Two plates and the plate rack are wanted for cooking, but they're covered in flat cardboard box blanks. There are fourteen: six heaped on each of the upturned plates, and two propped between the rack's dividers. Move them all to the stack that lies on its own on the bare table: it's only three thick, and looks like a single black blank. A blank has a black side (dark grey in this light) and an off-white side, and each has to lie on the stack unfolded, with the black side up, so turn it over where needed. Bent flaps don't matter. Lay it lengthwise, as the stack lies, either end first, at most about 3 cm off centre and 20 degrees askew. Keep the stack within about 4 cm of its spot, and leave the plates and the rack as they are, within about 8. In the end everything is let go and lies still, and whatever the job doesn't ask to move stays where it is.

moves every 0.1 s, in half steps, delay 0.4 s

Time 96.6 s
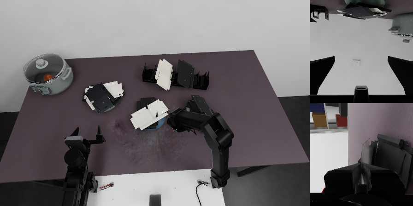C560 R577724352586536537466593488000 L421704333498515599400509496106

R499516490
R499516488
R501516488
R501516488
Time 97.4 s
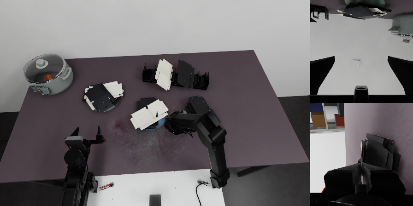C560 R574731351586535538466593489000 L421704333498515599400509496106

R505500492494502498500
R505500492494502498500
R507500492496502496500
R507500492496502496500
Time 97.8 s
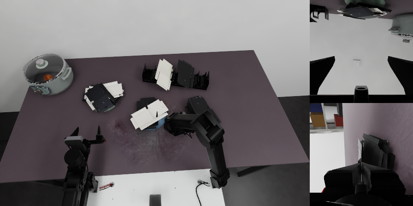C560 R573733351585536538466593489000 L421704333498515599400509496106

R505498492
R502498494
hold
hold
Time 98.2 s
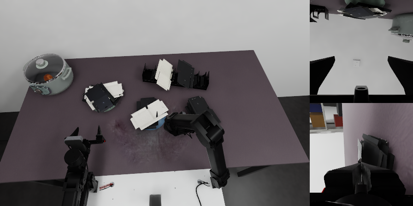C560 R574733350586535537466593488000 L421704333498515599400509496106

hold
hold
R502500500495500512540
R502498500490498521540
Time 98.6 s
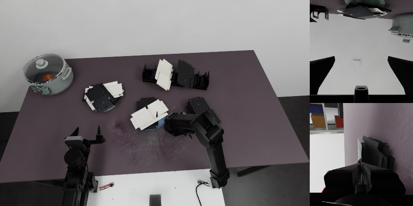C560 R574733350586535536467594488000 L421704333498515599400509496106

R482496497495498520533
R464498493497498510513
R471500492
R477470490
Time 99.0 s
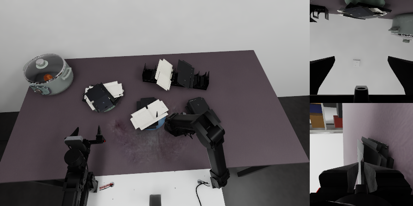C560 R574733349584541535462591485031 L421704333498515599400509496106

R477442490
R483454493
R494478496
R502496498
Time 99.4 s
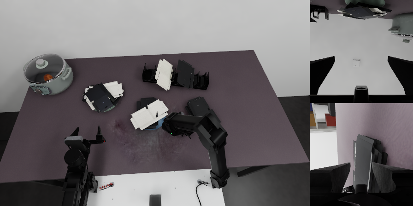C560 R569731348582545535458589483044 L421704333498515599400509496106

hold
hold
R490500503507506515509
R480504504514510529509
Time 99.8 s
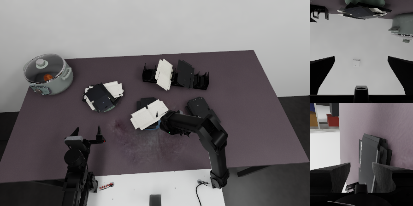C560 R567725347582544536459590483044 L421704333498515599400509496106

R473506508519512538511
R471508508519512540507
R469508510519512540505
R469508510519512540500
R469508512519510540500
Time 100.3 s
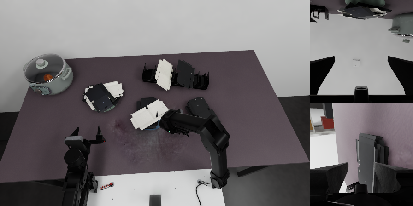C560 R564726347577553534447584491055 L421704333498515599400509496106

R469508512517510539500
R467508512519510540500
R467508512519512540500
R467506514519512540500
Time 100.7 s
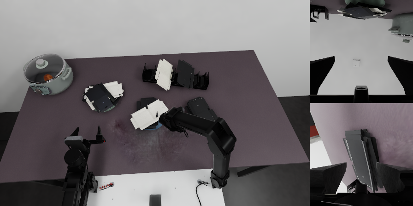C560 R559727348566567536428569504059 L421704333498515599400509496106

R467506514519512542500
R465504515521510542500
R463504515521510540500
R463502517521510540500
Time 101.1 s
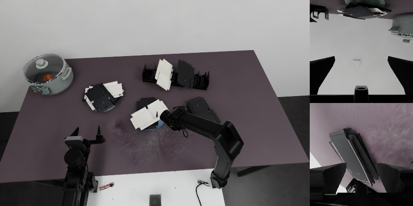C560 R554729349551577539414549516059 L421704333498515599400509496106

R465502517521512542500
R465500517521512542500
R463500517521512542500
R462498519521510542500
